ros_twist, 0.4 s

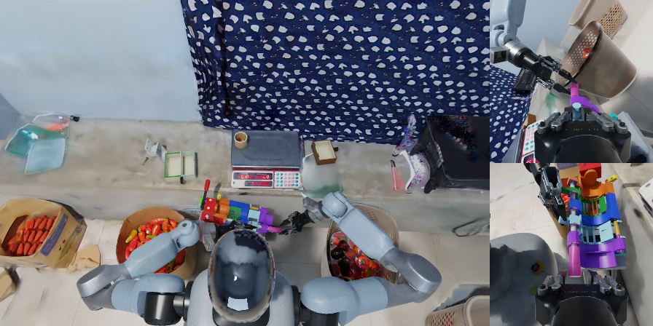R 348 -156 59, -10 62 -78, 97 -10 -21, 41. L 335 -36 88, 22 -90 -37, -51 21 -83, 18. Camera -88 -12 1334, 52 2 -85, 4 -100 0

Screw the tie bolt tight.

right_twist: {linear: {x: -0.007, y: -0.006, z: -0.004}, angular: {x: -0.08, y: -0.67, z: -0.12}}
right_gripper: {position: 0.042}
left_twist: {linear: {x: 0.000, y: 0.000, z: 0.000}, angular: {x: 0.00, y: 0.00, z: 0.00}}
left_gripper: {position: 0.018}
